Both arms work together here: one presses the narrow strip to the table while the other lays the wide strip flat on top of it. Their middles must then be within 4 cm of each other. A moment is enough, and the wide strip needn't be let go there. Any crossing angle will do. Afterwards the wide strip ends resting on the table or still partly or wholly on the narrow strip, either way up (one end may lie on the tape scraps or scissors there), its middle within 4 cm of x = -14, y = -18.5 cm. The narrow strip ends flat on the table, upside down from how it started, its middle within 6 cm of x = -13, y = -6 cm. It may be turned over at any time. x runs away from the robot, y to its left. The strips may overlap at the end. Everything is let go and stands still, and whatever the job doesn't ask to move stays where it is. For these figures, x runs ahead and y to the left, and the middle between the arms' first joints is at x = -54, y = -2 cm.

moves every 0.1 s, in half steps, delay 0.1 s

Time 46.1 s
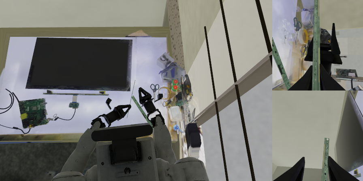C569 R499810369454488588487599507039e539809213 L484813341579525555530405500011e394803213

L480520481507500539500
L482522482507500539500
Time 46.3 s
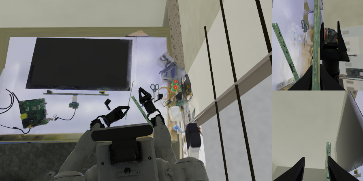C569 R499810369454488588487599507039e539809213 L482816340575535557544410498011e391802212

L484522484507500539500
L484524486507500539500
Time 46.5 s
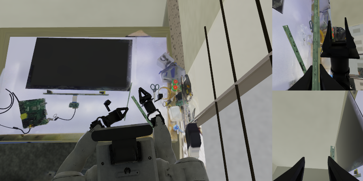C569 R499810369454488588487599507039e539809213 L480819338569544558556418496011e389801212

L485524488510500537500
L485524490510500537500
